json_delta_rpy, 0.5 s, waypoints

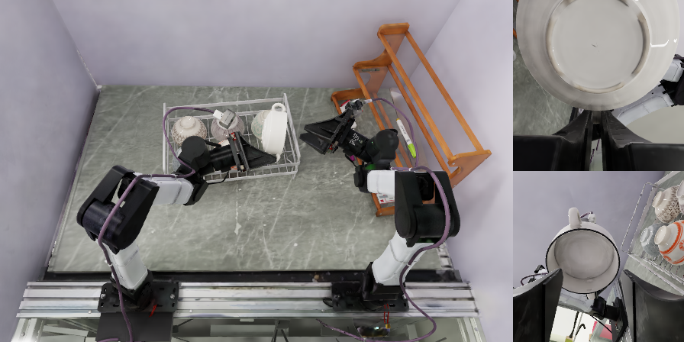R 373 -131 259, 49 86 16, 32 -1 -95, 65. L 299 -32 240, 28 -95 13, -47 -1 88, 8. Camera -181 36 967, 52 -4 -85, -1 -100 4

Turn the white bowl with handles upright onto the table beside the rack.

{"right": {"position": {"x": -0.3, "y": 0.3, "z": 1.4}, "rotation": {"roll": 0.1, "pitch": -0.4, "yaw": 0.1}, "grip": 0.70}, "left": {"position": {"x": 3.4, "y": 1.2, "z": 26.6}, "rotation": {"roll": -4.3, "pitch": -6.4, "yaw": 1.9}, "grip": 0.00}}
